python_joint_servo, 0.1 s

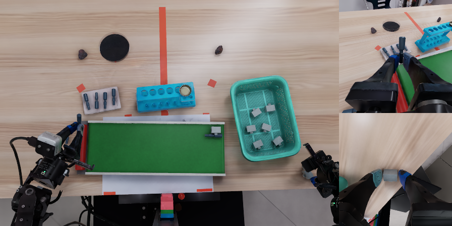R joints -16 43 9 67 68 -32 -56, 127 -384 16, 1 -1 -100, -88 -48 0, 32. L joints 27 -31 -2 82 -22 -27 -15, 255 213 108, 85 -40 -35, -39 -92 9, 7. Camera 159 3 856, 16 -2 -99, -3 -100 1
right.servo_j([-0.274, 0.754, 0.151, 1.170, 1.190, -0.556, -0.984])
right.gripper.move(0.032)
left.servo_j([0.469, -0.542, -0.039, 1.425, -0.376, -0.475, -0.255])
left.gripper.move(0.007)

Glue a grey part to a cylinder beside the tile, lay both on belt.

right.servo_j([-0.261, 0.729, 0.176, 1.152, 1.159, -0.542, -1.004])
right.gripper.move(0.013)
left.gripper.move(0.000)
